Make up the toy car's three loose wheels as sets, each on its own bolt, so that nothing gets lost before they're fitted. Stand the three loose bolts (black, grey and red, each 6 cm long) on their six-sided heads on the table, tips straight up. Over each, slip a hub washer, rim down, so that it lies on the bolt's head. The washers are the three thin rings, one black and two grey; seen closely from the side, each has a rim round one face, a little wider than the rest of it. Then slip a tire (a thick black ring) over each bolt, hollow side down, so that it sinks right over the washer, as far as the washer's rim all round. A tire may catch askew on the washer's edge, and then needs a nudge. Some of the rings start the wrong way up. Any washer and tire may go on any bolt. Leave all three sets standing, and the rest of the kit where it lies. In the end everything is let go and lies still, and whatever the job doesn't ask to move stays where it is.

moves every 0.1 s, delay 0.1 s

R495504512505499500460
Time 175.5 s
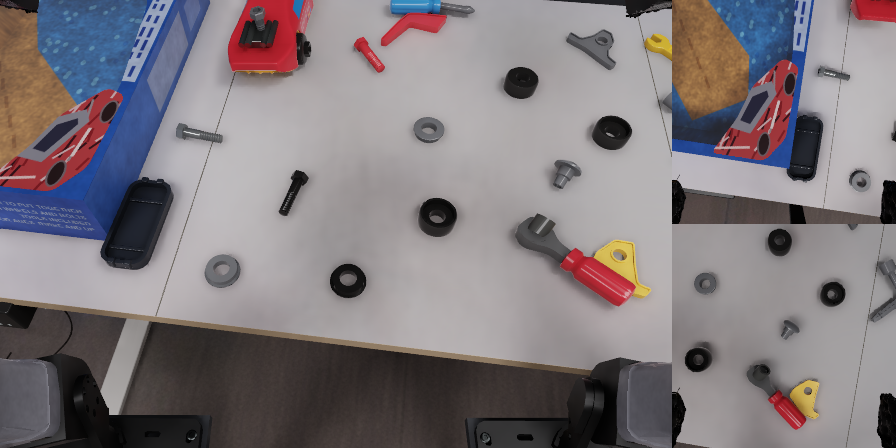C558 R565564341496590543600503502085 L431566339502588547600498500094

R489507524509497501460
R482514532512495501461
R477513536515494502481
R476510536517494503490
R475508536518494504500
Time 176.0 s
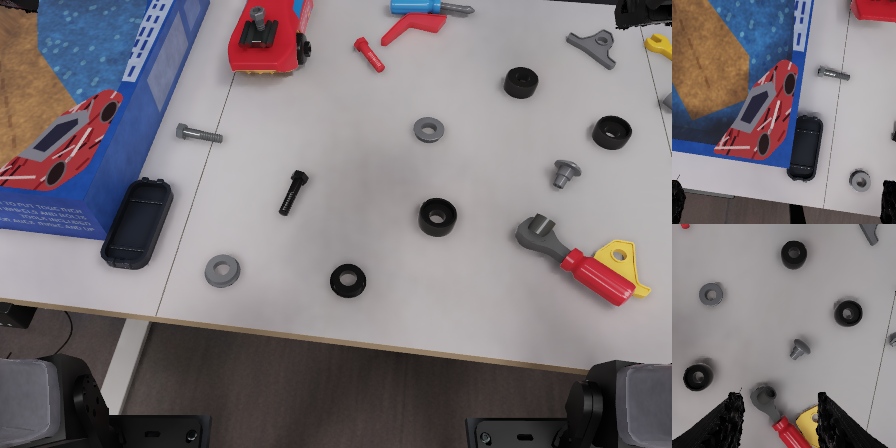C558 R559574349492588547600504509037 L431566339502588547600498500094

R473507536518494504500
R471508536518493505500
R470508536518493505500
R471508536518493505500
R470508537518493505500
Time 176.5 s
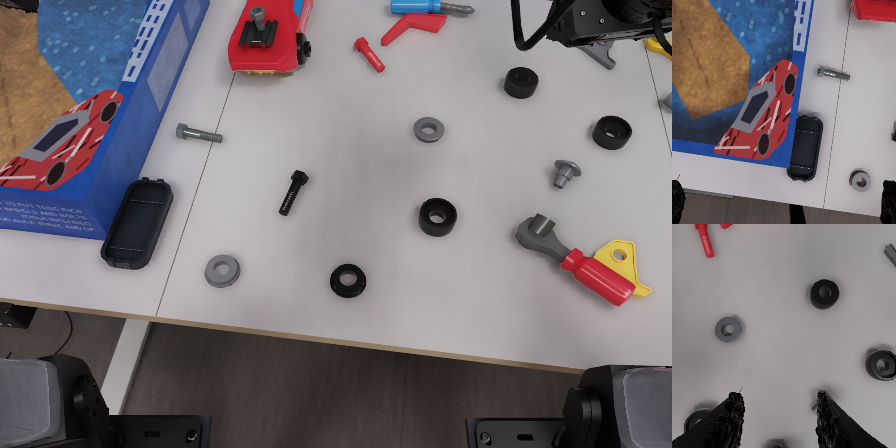C558 R550584360486581557598504519037 L431566339502588547600498500094

R470510538518493506500
R470513539517492506500
R470516539515492506500
R469515540515492506500
R468513539516491506500
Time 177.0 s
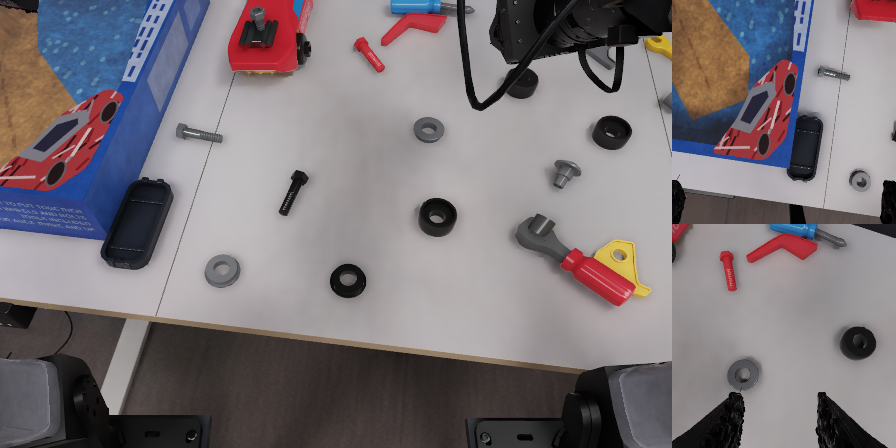C558 R540595370478573565596504528037 L431566339502588547600498500094

R468512538516491506500
R468513537516491506500
R467512537516491506500
R467512535516491506500
R467512535516491506500
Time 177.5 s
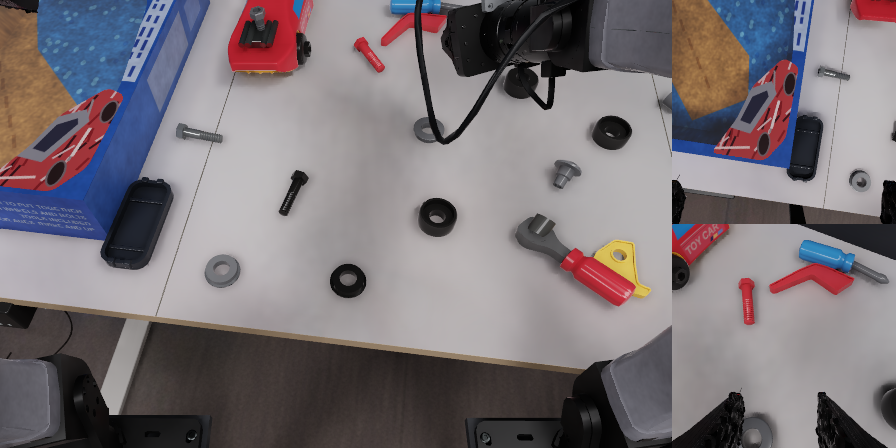C558 R531606382469564570593504538037 L431566339502588547600498500094

R467512534517491505500
R467512533516491505500
R469512530514491505500
R473510526513492505500
R476504524512493504500
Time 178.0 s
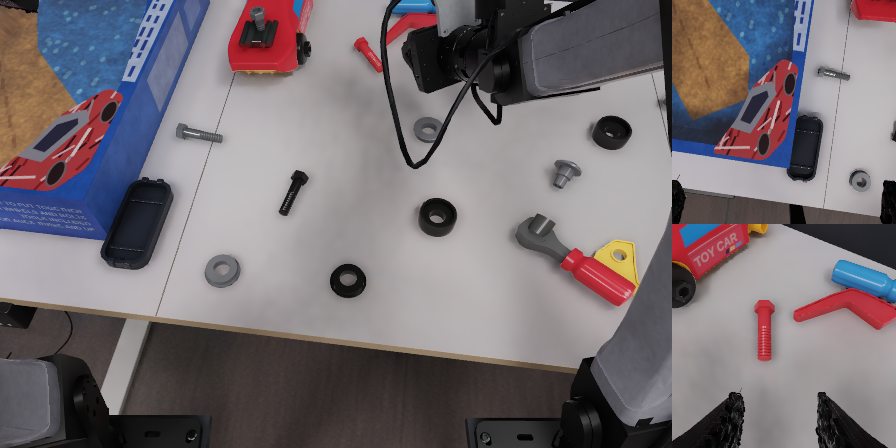C558 R522620392461556573589503546037 L431566339502588547600498500094

R478497522512493504500
R479491521511494504500
R482490519510495503500
R484490516508496503500
R486493514506496502500
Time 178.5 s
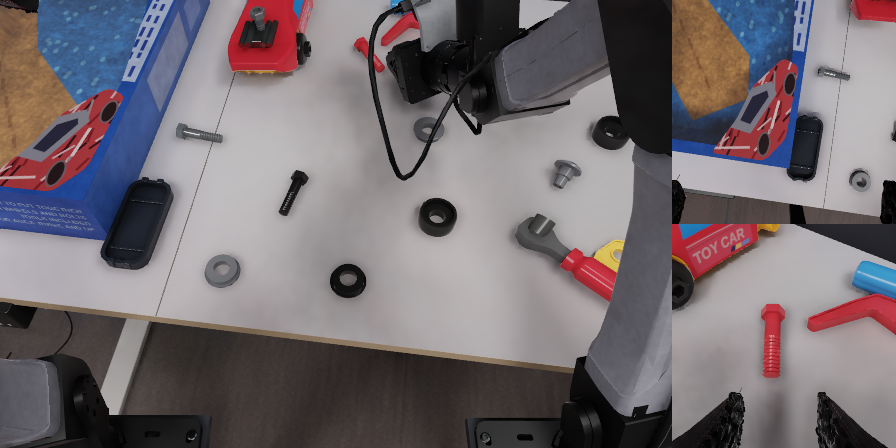C558 R518624395458552574588502548037 L431566339502588547600498500094

R487495512505496502500
R487496512504496502500
R487497510504497502500
R487496510504497502500
R488493509504497502500
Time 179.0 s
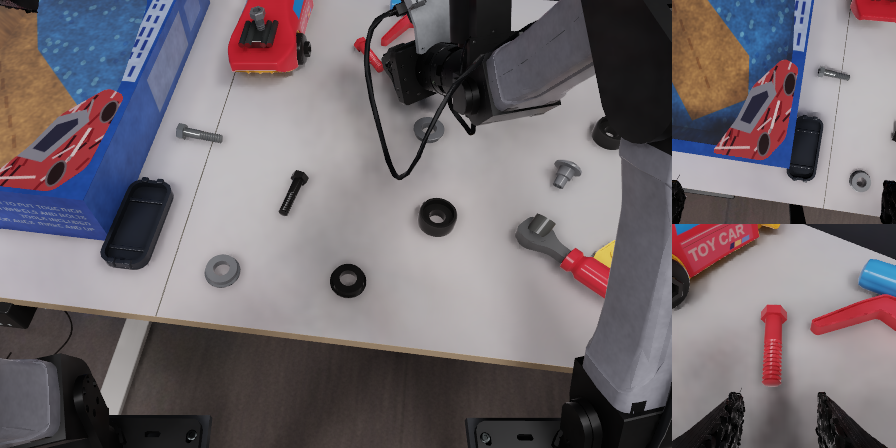C558 R517626397457553573587503549037 L431566339502588547600498500094

R490491509505497502500
R491489509505497502500
R491490508505497502500
R491490508504497502500
R491490508504497502500
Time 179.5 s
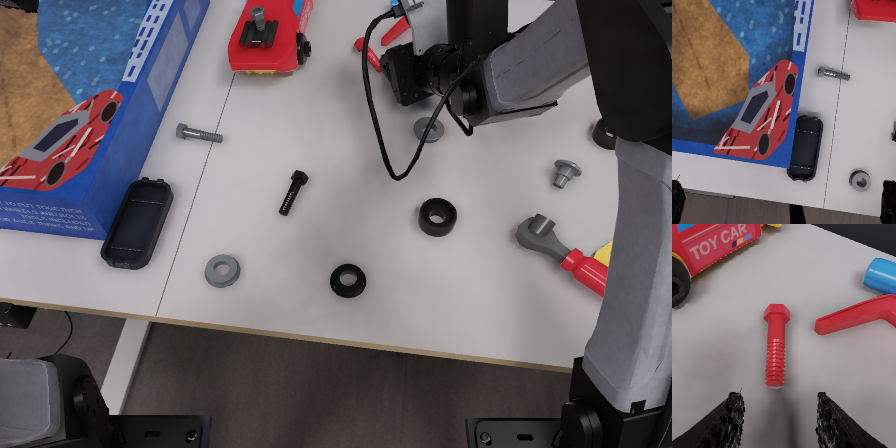C558 R517626397457552574587503549037 L431566339502588547600498500094

R492491506504498501500
R494495503503498501500
R496499501
hold
hold
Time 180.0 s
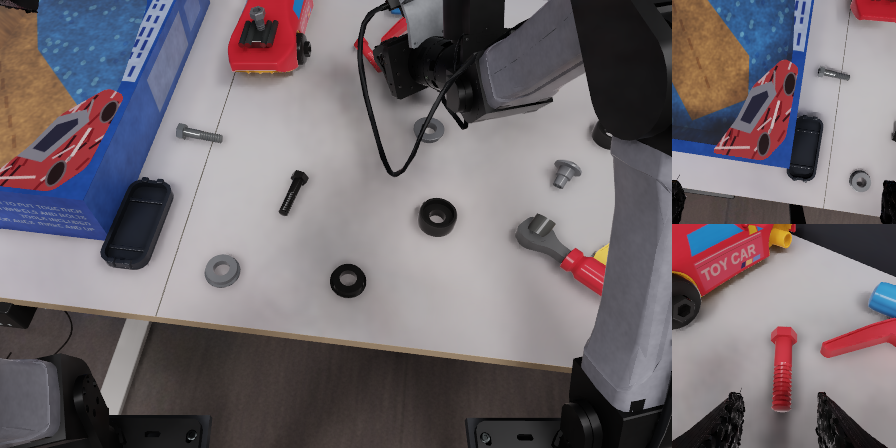C558 R515624399454549574586502551037 L431566339502588547600498500094

hold
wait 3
R499504505
R497509509501502500500
R495515512
R495518511
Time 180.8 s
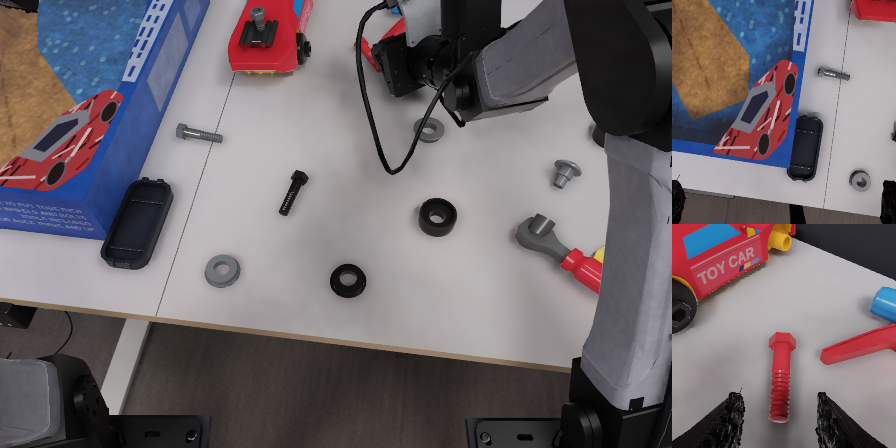C558 R513626401454548574585502552037 L431566339502588547600498500094

R496515510
R498510510500503500500
R499506509500503500500
R500506508500503500500
R501508507499503500500
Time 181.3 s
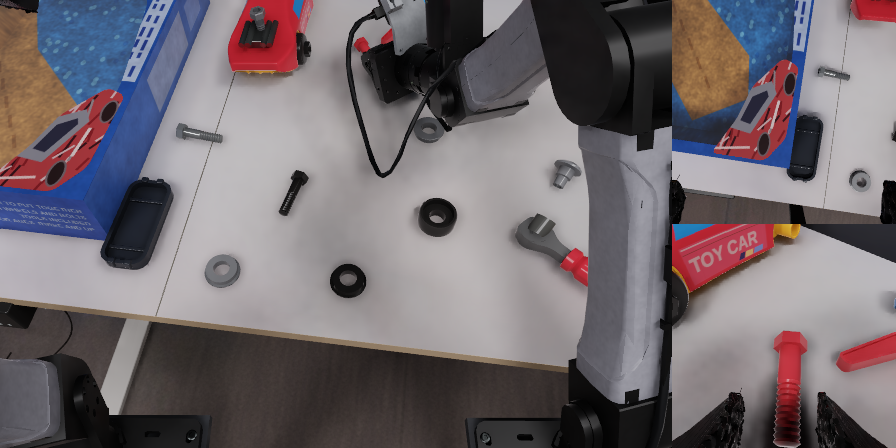C558 R511631404453548574585502553037 L431566339502588547600498500094

R502508505499504500500
R501509504499504500500
R501509504499504500500
R502507505499504500500
R504505504499504500500
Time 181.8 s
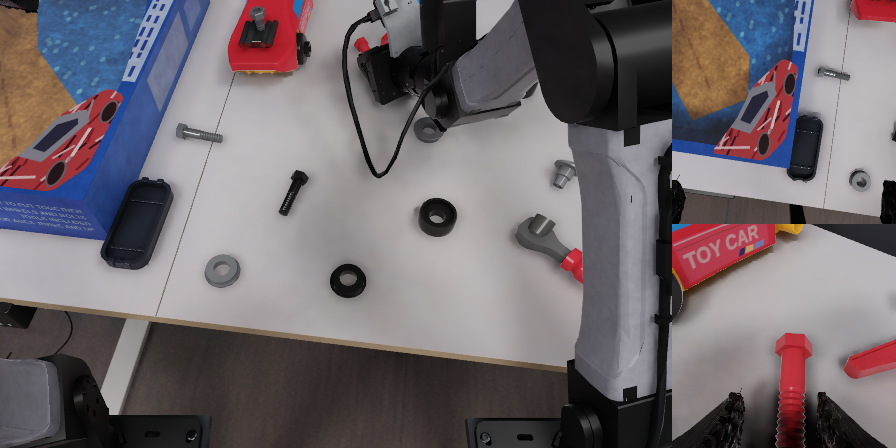C558 R509633405452548573584502554037 L431566339502588547600498500094

R505503503499504500500
R505503502499504500500
R505503502499504500500
R505503501499504500500
R505503501499504500500
R504502501499503500500
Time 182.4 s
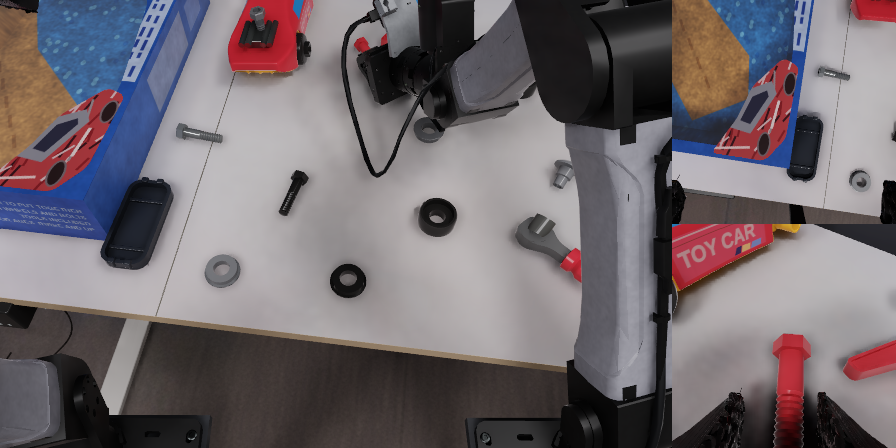C558 R510634406453548574585502552037 L431566339502588547600498500094

R502502500
R501502500
hold
hold
hold
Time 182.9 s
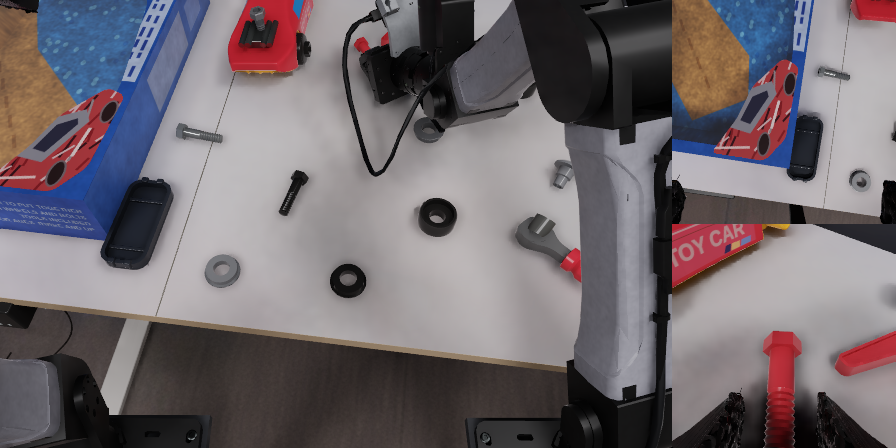C558 R511634406455549575586502550037 L431566339502588547600498500094

hold
hold
R500500499500500500463 L503506504499506503460
R499500499500500500463 L506512508498512505460
R500501499500500500485 L510520513496518508462
R500501499500500500489 L513526516495522510481
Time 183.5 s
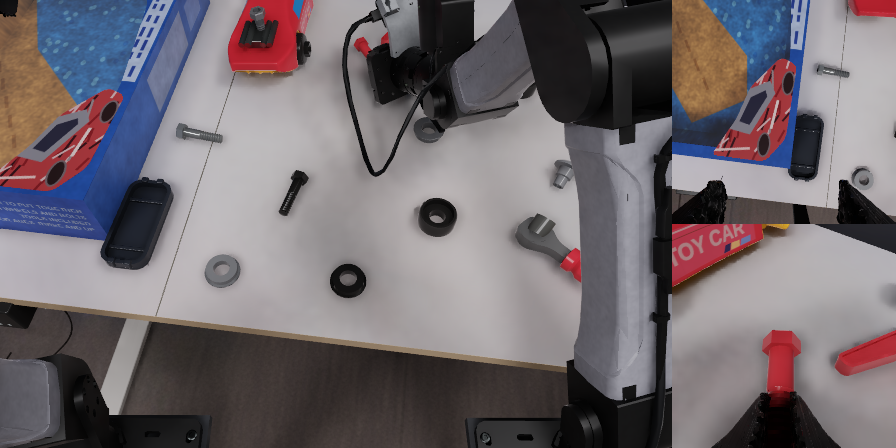C558 R511634406455549575586502550012 L432569340503589545600500493045

R501494498498501500489 L513528518494524511490
R502488495495502500489 L511528517494524511500
R502483486489506502490 L510527517494525512500
R502479477483511503490 L511527516494525512500
R500480470479514505490 L511527515494525512500
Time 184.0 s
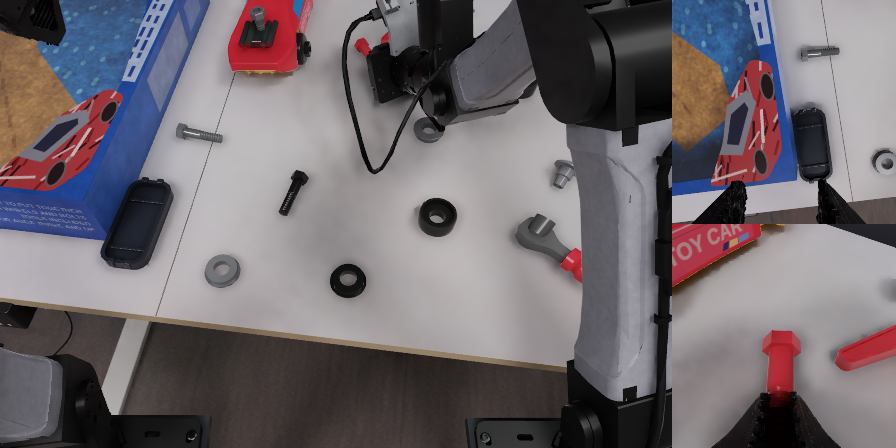C558 R510632404458555573589509545012 L437580346505594534591509460036

R500483466478515506490 L511527515494525512500
R503491463476516506490 L510527514494525511500
R506498460474517505490 L510527513493525511500
R506499460474517505490 L510527513493525511500
R505496460475517505490 L510527512493526512500
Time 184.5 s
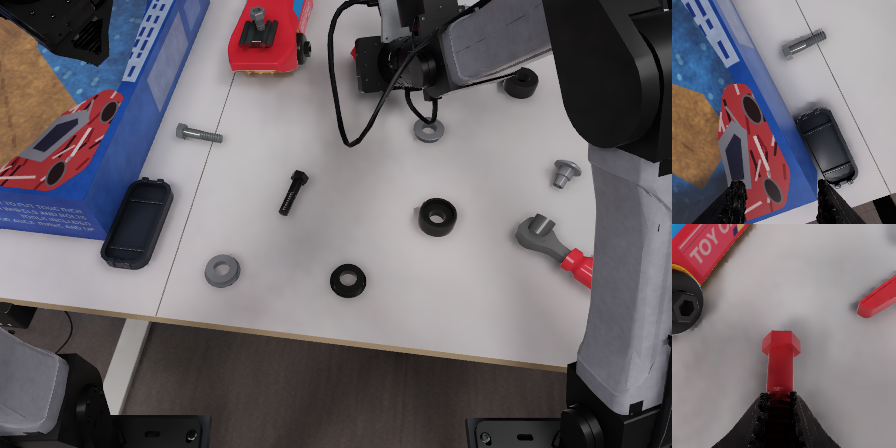C558 R508630394465570562594525525012 L441589351503597525574514434036

R504491463476517506490 L510527512493526512500
R503486466477517506490 L510527511492526512500
R503485466477517506490 L510527511492525512500
R503486465477517506490 L509526511492525512500
R503486463476517505490 L509524512493525511500
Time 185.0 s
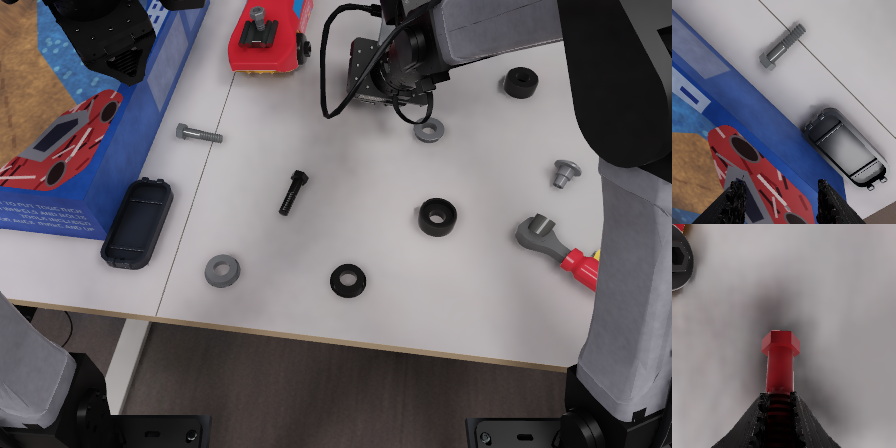C558 R507629385469582549593536499012 L445600356497599515549514414036

R503486462476516505490 L509522513493525511500
R502486461476516505490 L510521514494526511500
R502486460475516506490 L511520516494526511500
R501486458474516507490 L511520515494526511500
R500486458474515507490 L510521516494526511500
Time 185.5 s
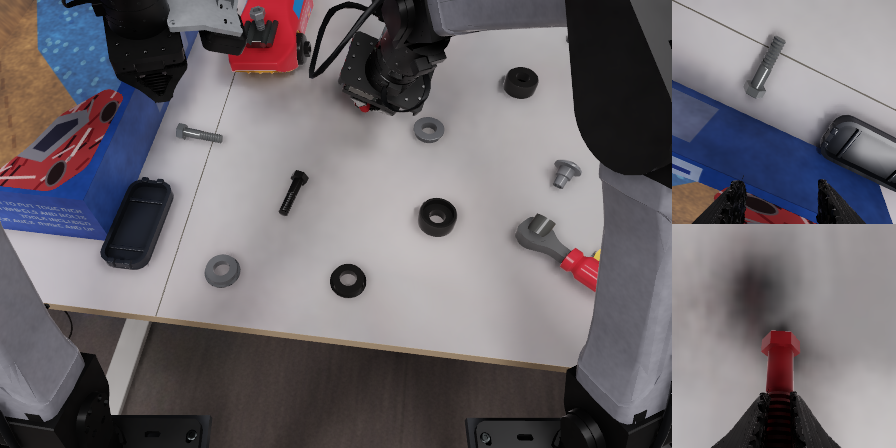C558 R507628379473590535589538473012 L449608361491599509522511403036

R498486457474515508490 L510522515493526512500
R496486457474514508490 L511523516493526512500
R497486457474515509490 L512526517493525511500
R498487457473515509490 L512528516493524511500
R498488456472515509490 L507527510494518509500
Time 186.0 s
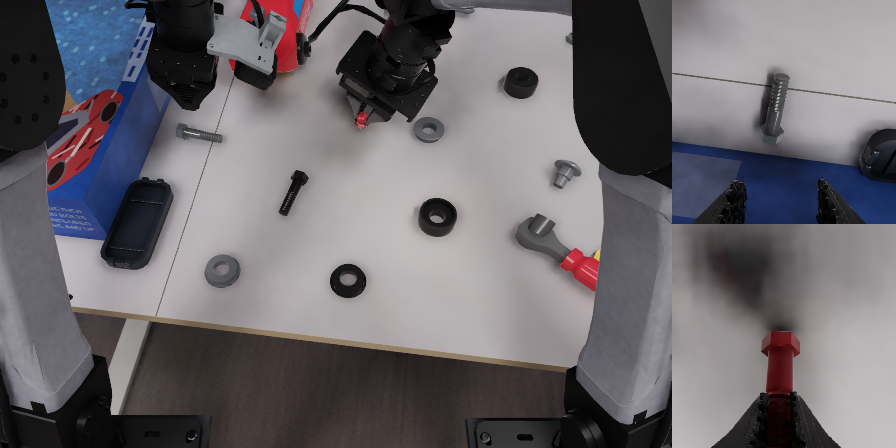C558 R506626371469593518578536449012 L454619368482598505492504400036

R498488456472515509490 L502525505495512506500
R498489455471516509490 L499515501497507504500
R497490454471516508490 L497509498497504504500
R497489454470516508490 L496508494496503504500
R497489454470516509490 L496509492495502504500
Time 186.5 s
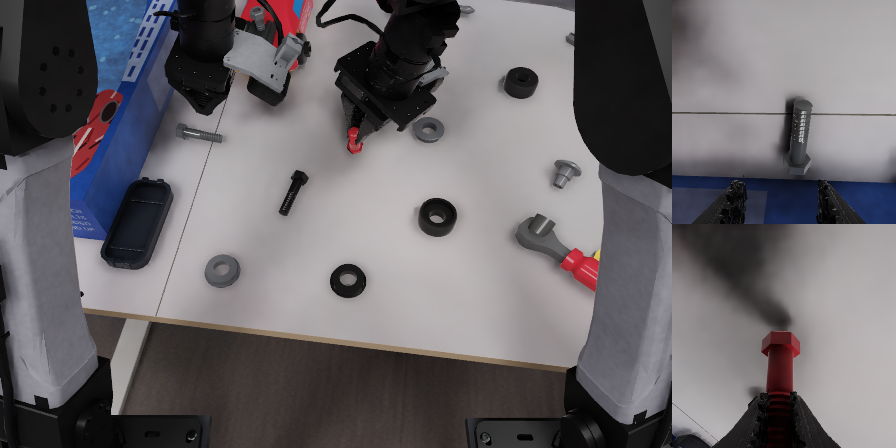C558 R504625361462593501564527429012 L456623372480598507484504401036

R497489454470516509490 L496509491495502504500
R498489455471515509490 L496509491495502504500
R502491461476512507490 L497508491495502503500
R504496463478510505490 L498506493496501502500
R506500464480509504490 L499503494497501501500
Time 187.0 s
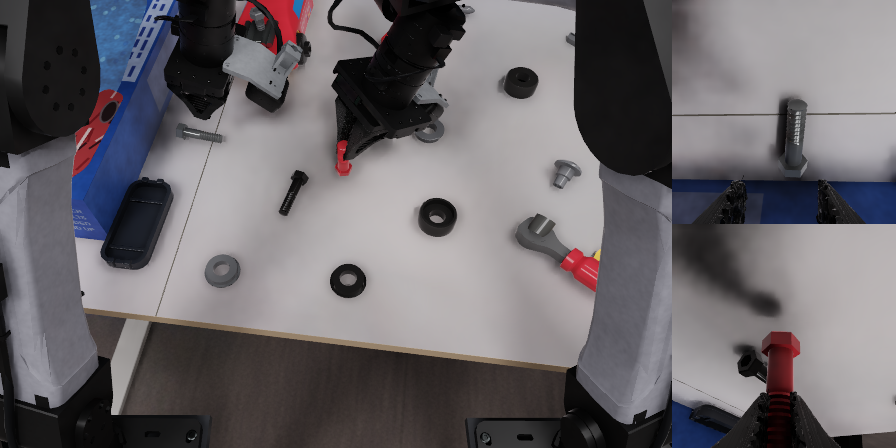C558 R502624354454588490552517416012 L455625371478597505482501402036

R506501465481508504490 L500500495
R506499469483507503490 L500500496
R506498475487505503490 L500499496
R507499478489504502490 L499499497
R508502479489503502490 L499499498
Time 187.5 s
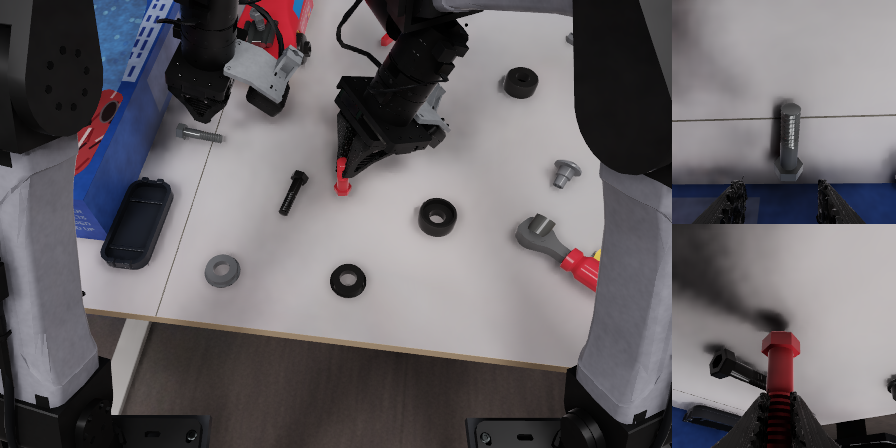C558 R502627349452586484547510412012 L455625370477597504482500402036

R508503481490502502490
R507502483491502502490
R507501482491502502490
R506501482491502502490
R506500481491502501490
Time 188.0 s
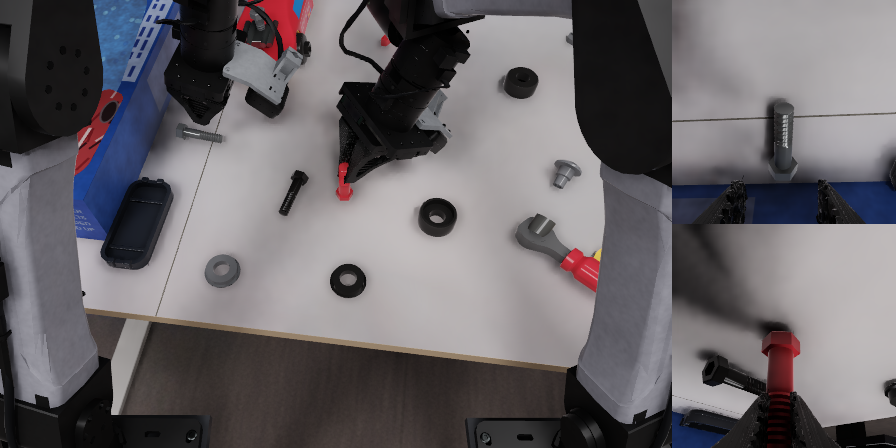C558 R502628349452586484547510412012 L455625369477597503481499402036

R506499482491502501490
R506499482490502501490
R506497484491501501490
R505497485492501500490
R504498487494500500490
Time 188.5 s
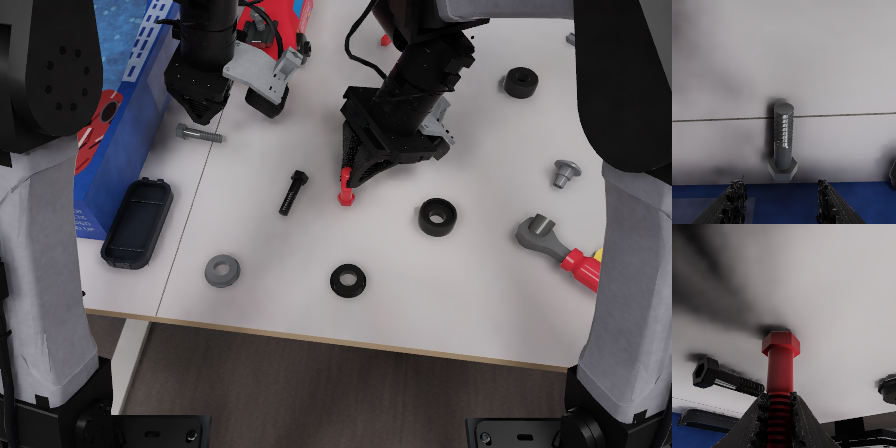C558 R503628347450585481545506411012 L455625369477597503481499402036

R502498491496500500490
R501498496
R500497500
R500498501
R500498502
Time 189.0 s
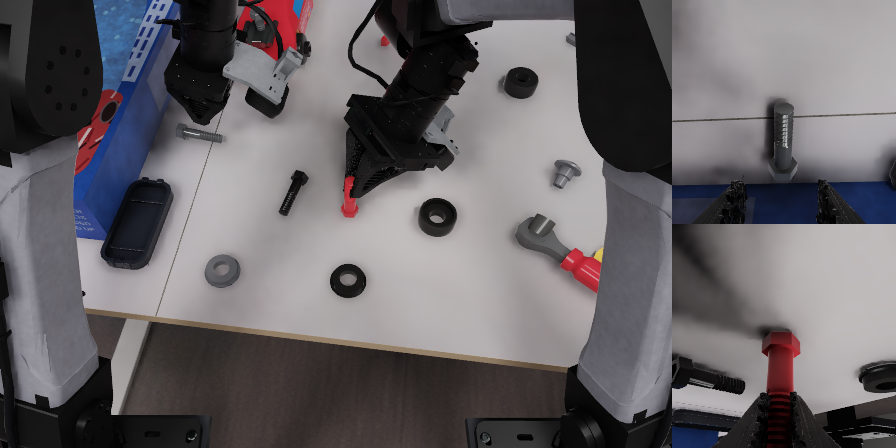C558 R504629344450584477545502411012 L455625369477597503481499402036

R500498502
R500498502
R500498502
R500498502
R500498502
R499498502
R499498502
R499498502
R499498502
R499498502
R499498502
R499498502
R500499502
R500499501
hold
R500501501 L499507502501499500500
R500503501 L497514504502498500500
R500505501 L497522504
R500507501 L497530502
R500507501501499500525 L496533500
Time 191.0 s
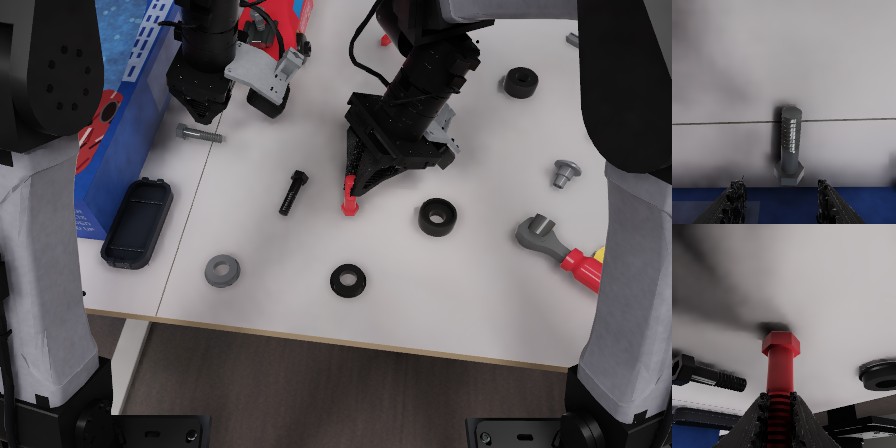C558 R504628344450584477545502411012 L455628370477597504481500402036

R499507501501499500525 L495531500
R500507501501500500520 L495525501501498500500
R500507500 L495520501
R503500498499499499500 L496515501
R506492496498499499500 L496511499
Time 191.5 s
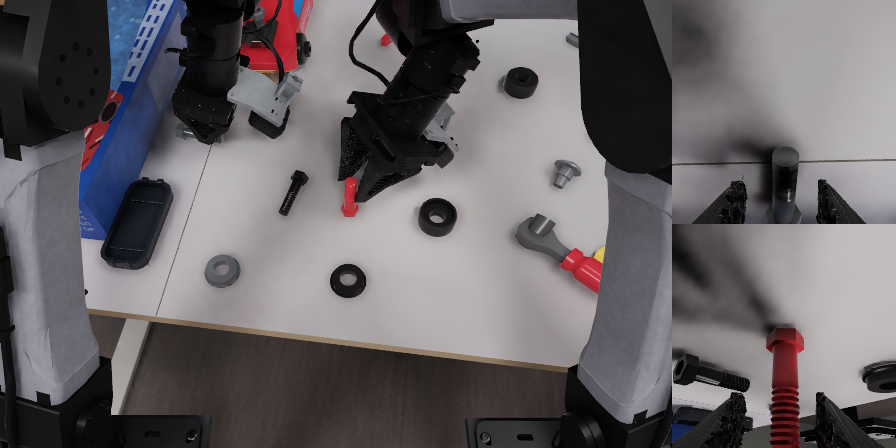C558 R504628345450584478545504411036 L454635370477597504482500402036

R507486496497499499500 L497509499
R508481498 L497509498
R506479500 L496509498
R506481499 L496509498
R505486497 L497507498
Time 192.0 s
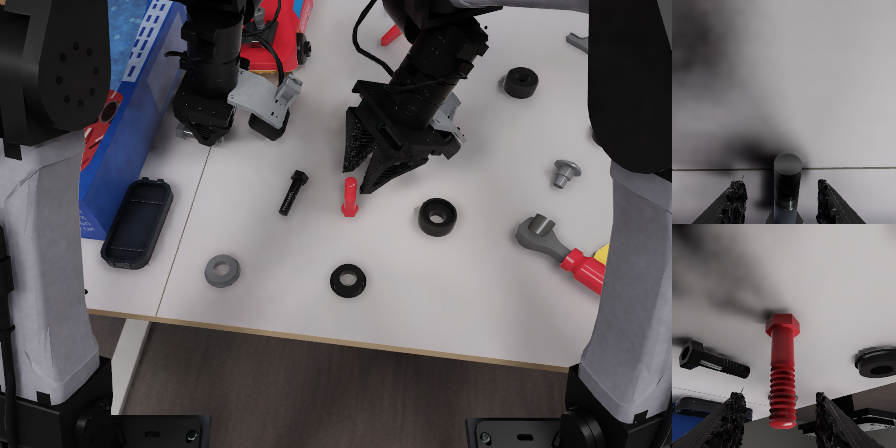C558 R505623345450584477545503411036 L454636370477597504483500402036

R505488499499500499500 L498504500
R504489500
R504488502
R503487503501500499500
R503490502
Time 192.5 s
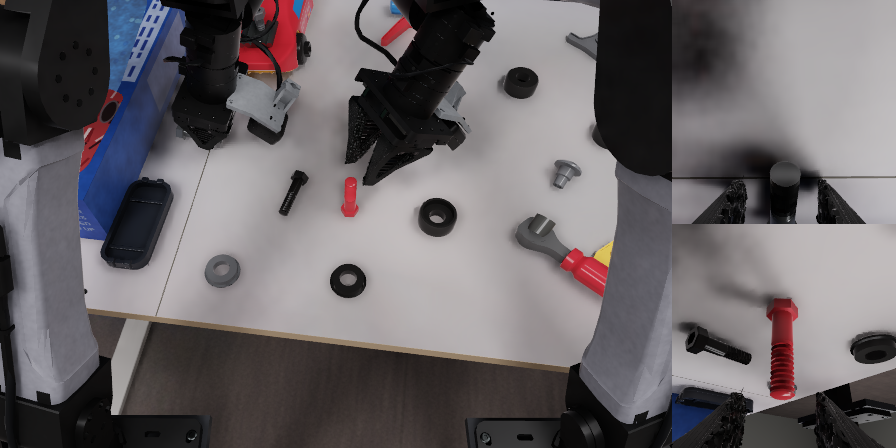C558 R506620346450583478545503411036 L453637370478597504483500401036

R503493500
R503495500
R503496500
R503496500
R503498500
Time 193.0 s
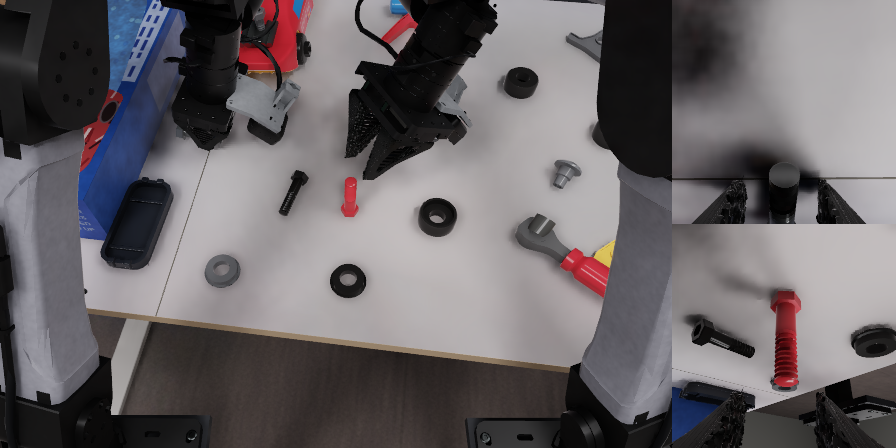C558 R506618346450583478545504411036 L453637370478597504483500401036

R503499500
R503500500
R502500501
hold
hold
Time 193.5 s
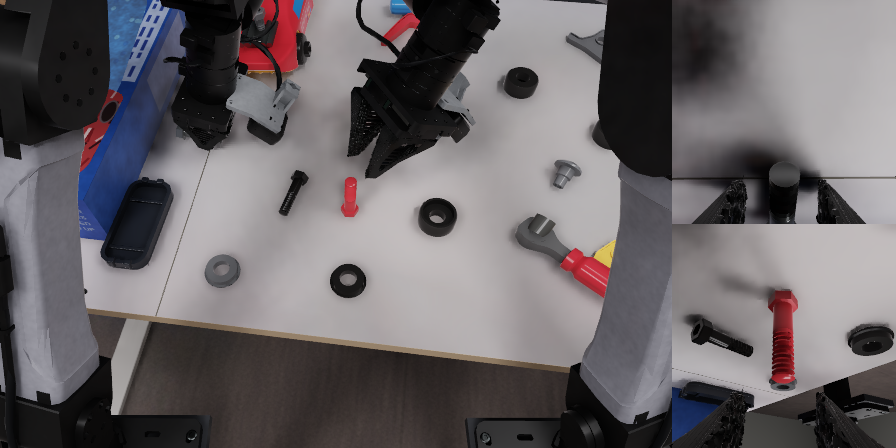C558 R506618346450584477545503411036 L453637370477597504483500401036

hold
hold
R508496503505495497500 L500500499499500500464
R516492506509489493500 L500500499499500500464
R523487510514485490500 L500500499499500500486
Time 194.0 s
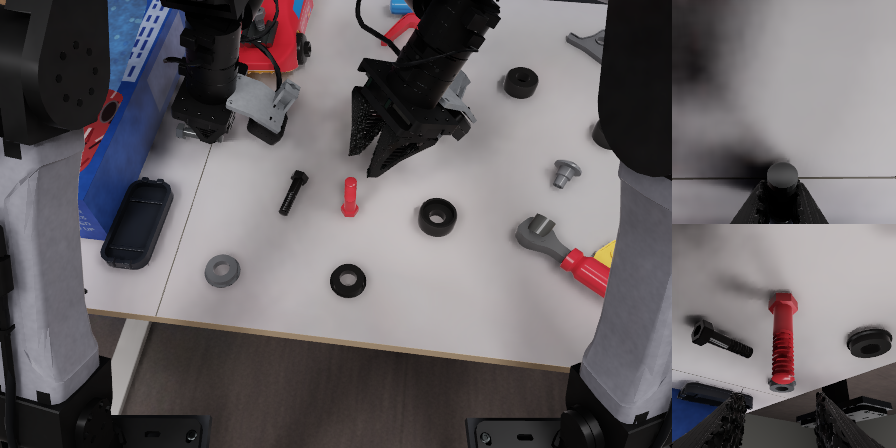C558 R508617347453586478549505413036 L453637370477597504483500401011

R526484512516483488500 L500500499499500500489
R528483510517482488500 L501490499499500499489
R530484510517482487500 L503481498499499498489
R532484508517481487500 L509476500503495492490
R534484508517481487500 L516472505508492485490
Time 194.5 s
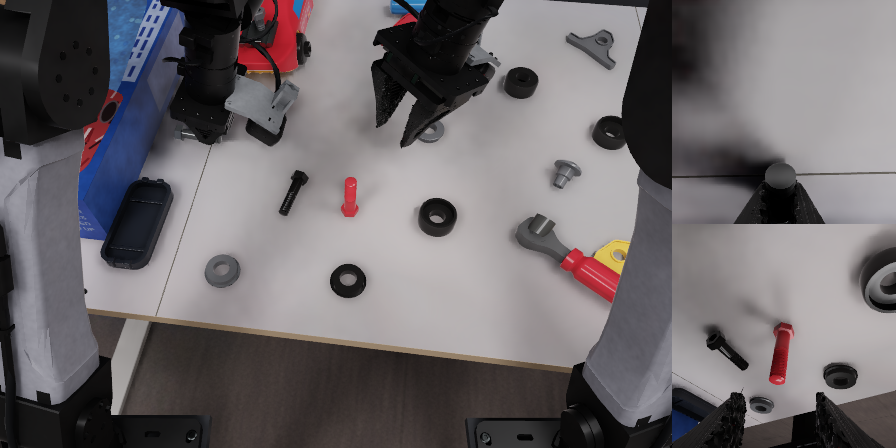C558 R516609351468594491566516427036 L453637369477597502484498401011

R535483506518481487500 L521473507513489480490
R536483506518481487500 L525471508516487476490
R537485503518481486500 L529472509518486474490
R538489500517481485500 L532475512519486472490
R538492499516481485500 L533477514519487471490
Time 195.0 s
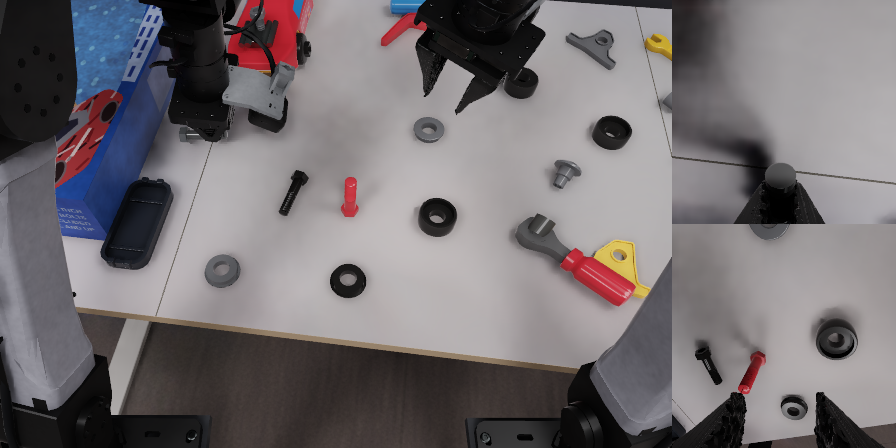C558 R530597351483598509584520450036 L458634366497600510501510400011

R538491502518481486500 L533476515520487471490
R537490502519480486500 L533474517520488470490
R536489502520480486500 L534471518520489469490
R534488500520480486500 L535469520520490468490
R534487499521480486500 L536469519519491467490
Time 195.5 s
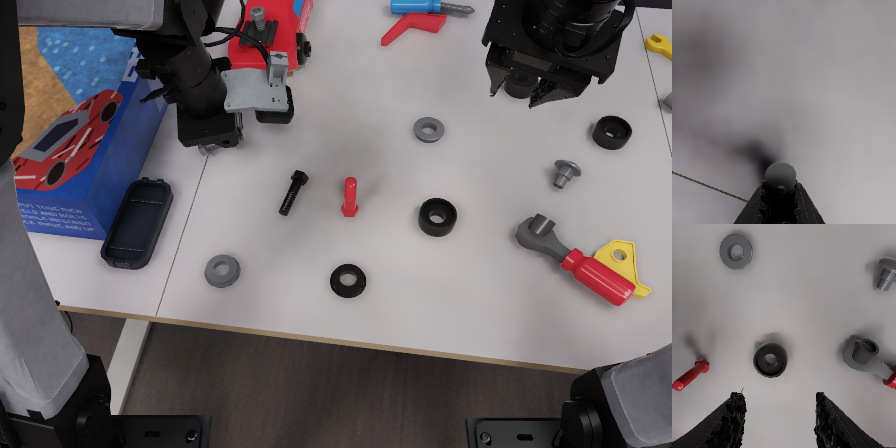C558 R542591345492597525594516471036 L464635364518596522519518404011

R533487496521480486500 L537469517518493467490
R533486495521480486500 L538469515517494466490
R528488497518484488500 L539469513516496465490
R525491500515488490500 L539469511515497465490
R514497508510492494500 L538468510514499465490
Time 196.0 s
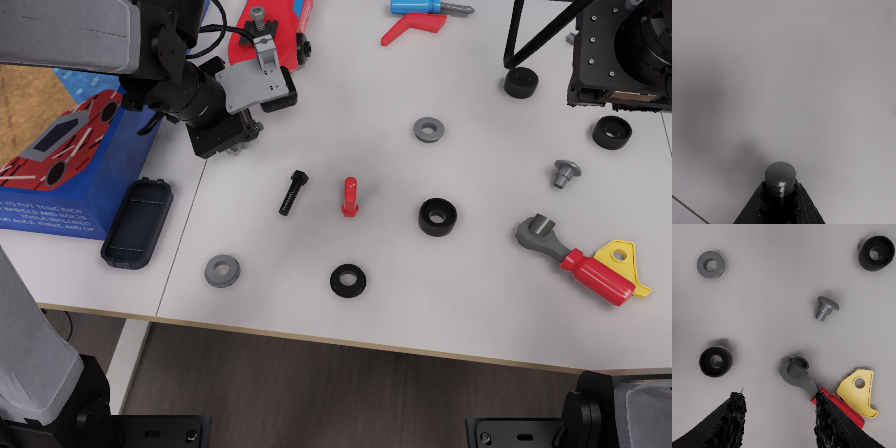C558 R555583336499590544599506491036 L472633365542583537536522409011

R505502513507494497500 L538468508513501465490
R499504516505495499500 L537467505512503465490
R497505516505497500500 L537466503512504465490
R498504516505498501500 L536466502512506465490
R498504516505499501500 L536465503512507466490
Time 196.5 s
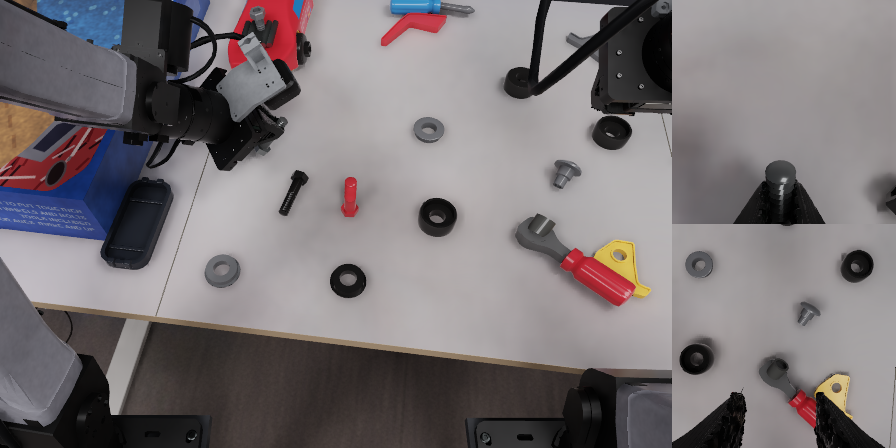C558 R557584335500589545600503495036 L481632364565563543546513412011

R498501515505499501500 L536465503512510466490
R498499514505499501500 L537464500511512467490
R498499511503499501500 L536464497511514468490
R498500507 L535464495511516469490
R499501504 L531470495512515473490
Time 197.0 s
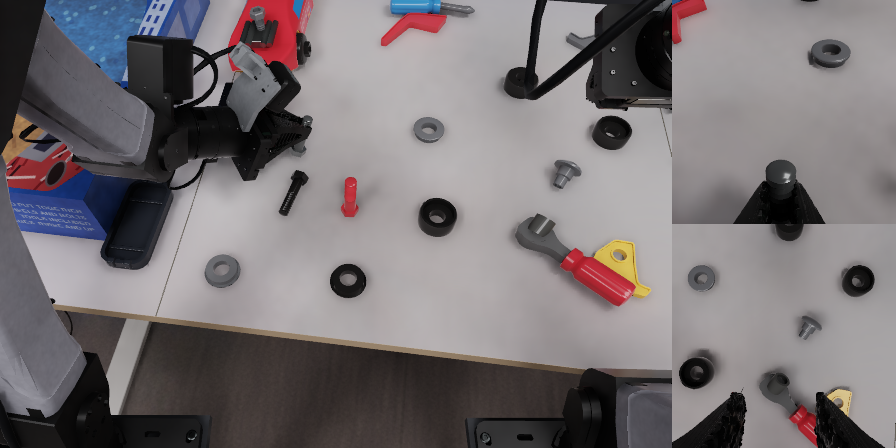C558 R557584339499587549600503496036 L492631364585535539543498410011

L528474494512514477490
L523476493512512482490
L518480492510510488490
L514484492508508492490
L511487492507507495490
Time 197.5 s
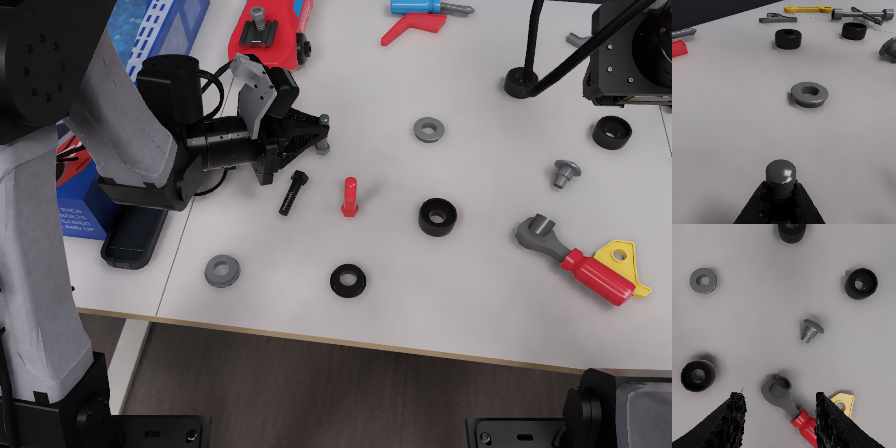C558 R557584339499587549600504496036 L496631364591521536537495407011

L510490492506507496490
L509493492505506497490
L509495492504506497490
L509495493504506498490
L509495493503506498490
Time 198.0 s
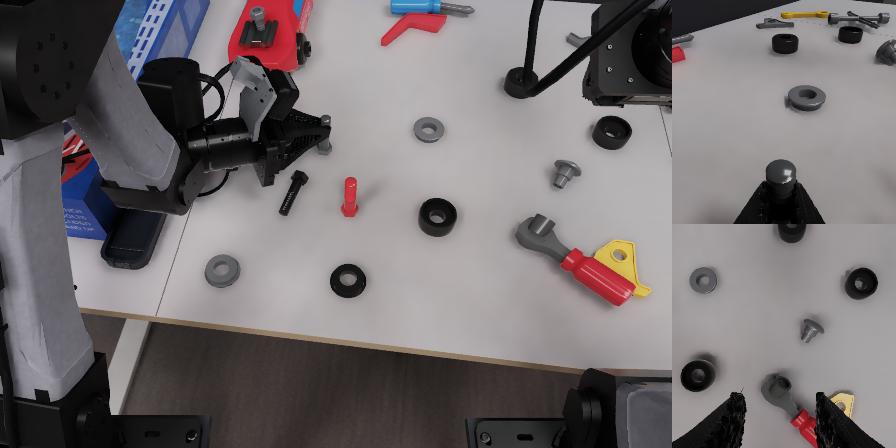C558 R557584339499587549600504496036 L497631364592519535536497407011

L508495493503505498490
L508495493503505498490
L508495493503505498490
L508495493503505498490
L508495493502505498490
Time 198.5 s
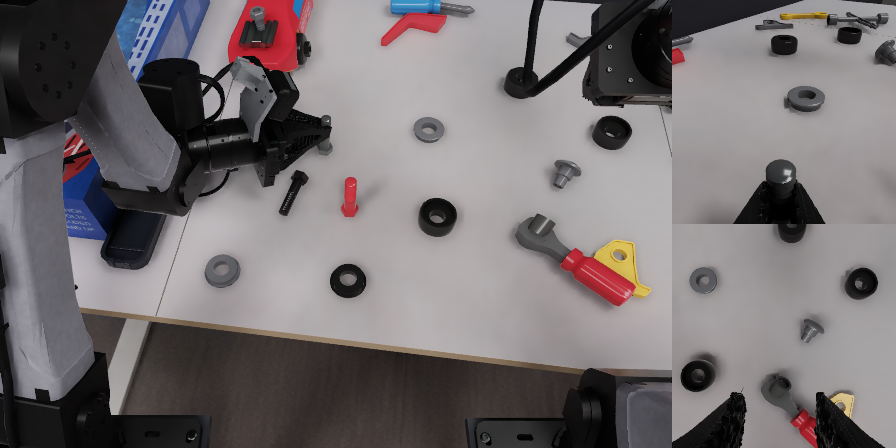C558 R557584339499587549600504496036 L497631364592519534535498407011

L506496494502504498490
L503496497502503499490
L501496499
L500496501
L500496501
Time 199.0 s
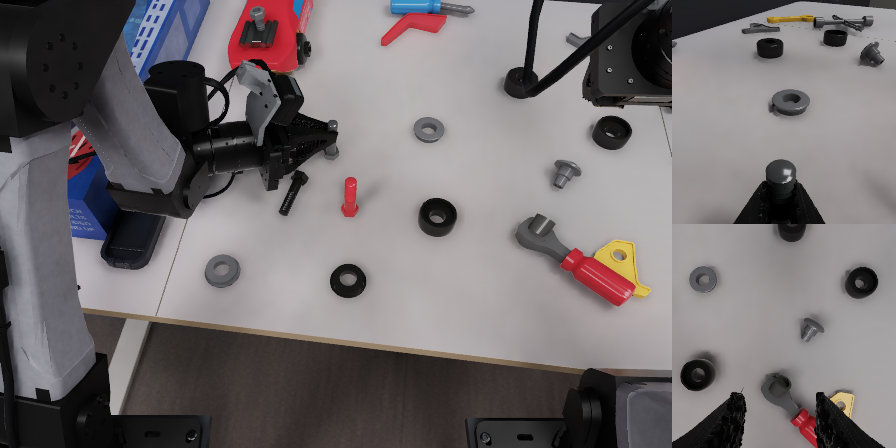C558 R557584339499587549600504496036 L499631362594518531532497405011

L500496502
L500496502
L500496502
L500496502
L500496502
L500497502
L500497502
L500497502
L500497502
L500497502
L500497502
L500497502
L500497502
L500497502
L500498502
L500499502
L500501501
L499502501
L500503501501499500525
L500503501501500500525
L500503501500499500519
L500504500
